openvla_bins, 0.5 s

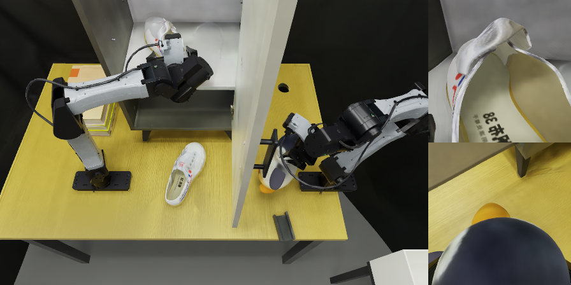R 222 15 866, -52 13 85, 53 -73 43, 79. L -130 -271 886, -22 -77 61, 98 -19 12, 98. Camera 998, 0 -51 -86

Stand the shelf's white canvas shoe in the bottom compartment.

128 128 128 128 128 128 99 120 134 124 128 128 128 255
